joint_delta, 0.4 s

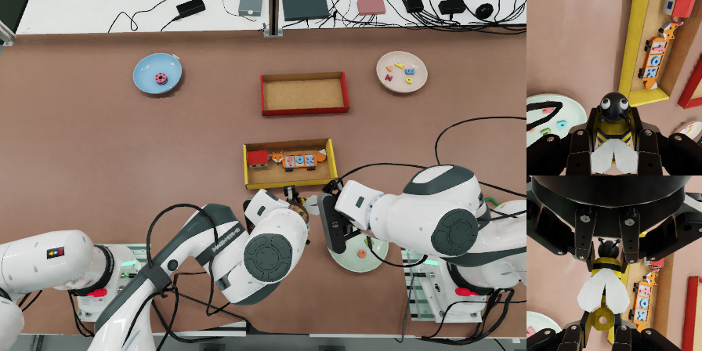R joints 109 -36 -39 -161 -65 141 13, 153 -117 236, 32 35 -88, 89 22 41, 28. L joints 15 -50 -92 -129 -47 142 -150, 146 -53 226, 41 -22 -89, 91 16 38, 35. Camera -12 26 938, 33 2 -94, -1 -100 -2

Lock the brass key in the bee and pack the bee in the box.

R506496486507515514494472 L484493513488495507504466
